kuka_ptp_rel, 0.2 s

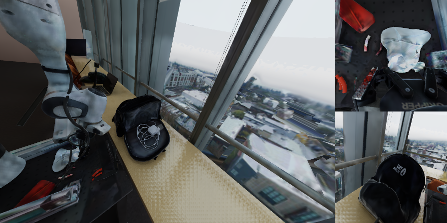R joints 9 12 -3 -168 4 161 -1, 222 25 12, -33 -1 -95, -6 100 1, 68. Camera 315 -433 522, 60 63 -49, 78 -58 21

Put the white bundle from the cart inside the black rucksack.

PTP_REL {A1 -0.30, A2 -0.03, A3 0.21, A4 0.01, A5 0.43, A6 -0.04, A7 -0.38}
GRIP(26.8)
